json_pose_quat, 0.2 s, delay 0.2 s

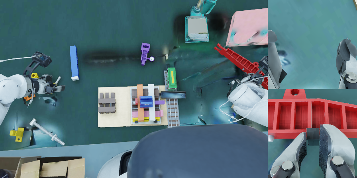R 442 -487 97, 54 -56 -63, -74 -68 -3, 14. L 456 348 134, 25 -46 -85, -50 -82 29, 60. Camera 170 52 1050, 26 -2 -97, -7 -100 0
{"right": {"position": [0.442, -0.487, 0.097], "rotation": [0.160, 0.825, -0.370, 0.397], "gripper": 0.014}, "left": {"position": [0.456, 0.348, 0.134], "rotation": [0.199, 0.935, -0.229, 0.182], "gripper": 0.060}}

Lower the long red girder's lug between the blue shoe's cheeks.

{"right": {"position": [0.446, -0.424, 0.135], "rotation": [0.087, 0.847, -0.290, 0.437], "gripper": 0.000}, "left": {"position": [0.466, 0.290, 0.182], "rotation": [0.275, 0.929, -0.199, 0.143]}}
